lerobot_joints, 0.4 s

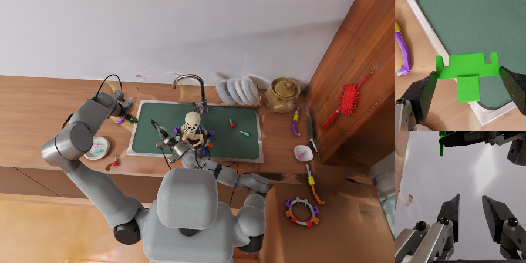R joints -16 73 -42 96 -53 -21 1, 548 249 207, 66 72 21, -25 -6 97, 28. L joints 90 61 -26 -87 -117 28 31, 576 376 183, 37 -11 -92, -46 -88 -8, 67. Camera -163 -35 1227, 55 3 -84, 6 -100 0
{"right_j1.pos": -15.8, "right_j2.pos": 72.6, "right_j3.pos": -41.7, "right_j4.pos": 96.1, "right_j5.pos": -53.3, "right_j6.pos": -21.4, "right_j7.pos": 1.5, "right_grip.pos": 28, "left_j1.pos": 89.9, "left_j2.pos": 61.1, "left_j3.pos": -25.9, "left_j4.pos": -86.9, "left_j5.pos": -116.9, "left_j6.pos": 27.5, "left_j7.pos": 31.5, "left_grip.pos": 67}

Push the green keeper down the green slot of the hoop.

{"right_j1.pos": -15.8, "right_j2.pos": 72.6, "right_j3.pos": -41.7, "right_j4.pos": 96.1, "right_j5.pos": -53.3, "right_j6.pos": -21.4, "right_j7.pos": 1.5, "right_grip.pos": 28, "left_j1.pos": 83.8, "left_j2.pos": 67.2, "left_j3.pos": -30.1, "left_j4.pos": -96.0, "left_j5.pos": -130.9, "left_j6.pos": 25.5, "left_j7.pos": 17.2, "left_grip.pos": 56}
